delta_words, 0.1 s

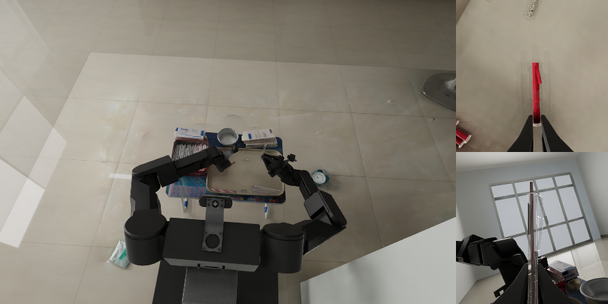R 181 1063 631, -79 -47 39, 29 28 92, 8. L 5 1200 652, 32 94 16, 52 -3 -86, 7. Camera 1248, 1 85 52, 100 -1 0

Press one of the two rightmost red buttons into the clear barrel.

R right 1 up 1 away 2 cw 1 close 6 L left 6 up 8 away 1 tipaway 1 cw 5 close 6
